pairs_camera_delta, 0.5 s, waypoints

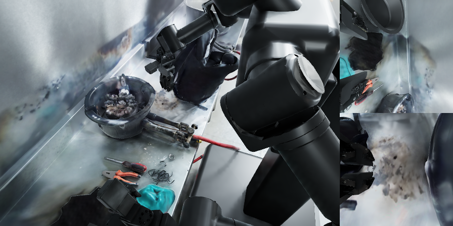R -19 -143 1259, -1 70 71, -66 -54 53, 18. L -196 267 601, -71 12 69, 49 -62 61, 82. Camera 844, 1 -71 -71

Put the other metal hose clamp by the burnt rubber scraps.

R: position x=+25 y=+75 z=-133 rotation rx=-8.5 ry=+14.6 rz=+28.8 grip=-18 | L: position x=+0 y=+0 z=+0
